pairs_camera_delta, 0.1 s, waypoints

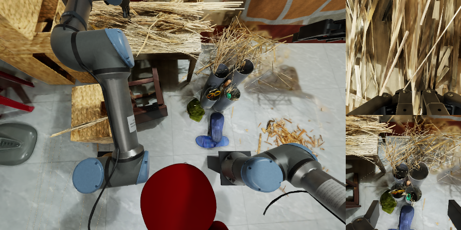R 368 -207 388, -3 -29 96, 100 -2 3, 88. L -275 -609 911, -1 16 99, -4 -99 16, 10. Camera 1183, 1 -24 -97

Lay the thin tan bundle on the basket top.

L: position x=+0 y=-7 z=-25 rotation rx=+0.3 ry=+0.0 rz=-0.2 grip=-9
